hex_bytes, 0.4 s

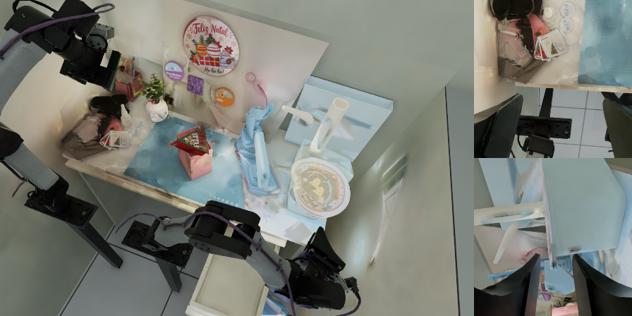R 315 827 284, 56 14 81, -12 99 -9, 34. L -335 641 640, 14 87 47, 95 1 -31, 87. Camera 958, 8 84 54, 100 -9 0

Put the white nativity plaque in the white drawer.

7D883A8A586D7C684B9BB800800800800800800000
